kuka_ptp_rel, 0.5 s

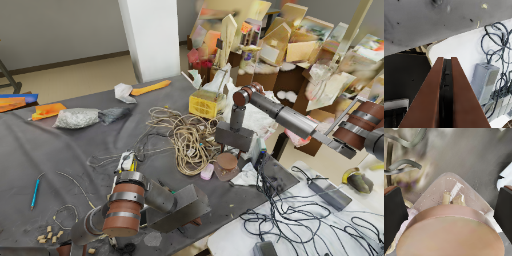R joints -22 79 37 -48 52 96 68, 696 -175 80, 3 -1 -100, -49 -87 0, 66. L joints -110 -104 158 -121 -11 111 -105, 387 -12 134, 11 -46 -88, 22 -85 47, 0. Torso joints 503. Base. Camera 152 0 691, 76 -1 -65, -2 -100 -1

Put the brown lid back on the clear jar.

R: PTP_REL {A1 -0.41, A2 0.02, A3 -0.08, A4 0.12, A5 -0.12, A6 -0.55, A7 -0.04}
R: GRIP(60.9)
